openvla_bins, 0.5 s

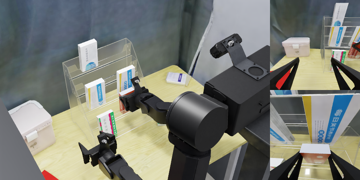R -32 23 1635, -58 -22 79, 79 -39 47, 65. L -163 184 1433, -60 -54 60, 80 -41 43, 89. Camera 1270, 0 -74 -67

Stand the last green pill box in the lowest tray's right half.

130 130 126 128 127 128 214 128 128 128 128 128 128 231
